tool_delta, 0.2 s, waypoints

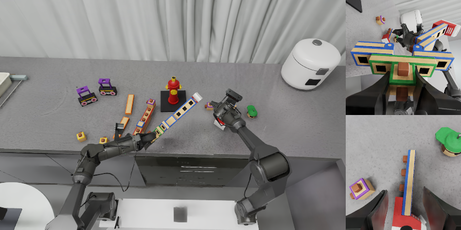R 264 794 547, 29 79 54, 80 11 -59, 50. L -78 687 351, 88 20 43, 31 -93 -20, 31. Camera 870, 0 83 55, 100 0 0

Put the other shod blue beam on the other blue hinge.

R503502506498500500501 L500500500500500500469
